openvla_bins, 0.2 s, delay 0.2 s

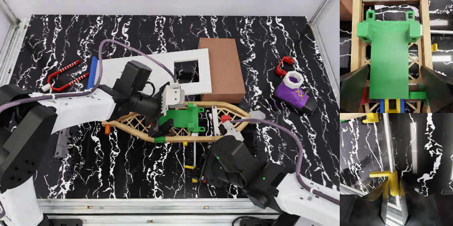R 77 169 705, -46 -2 89, 84 32 44, 16. L 6 20 761, 82 27 50, -1 89 -45, 83. Camera 724, 1 -45 -89

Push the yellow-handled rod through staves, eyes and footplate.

129 128 127 129 128 129 33 128 128 128 128 128 128 249
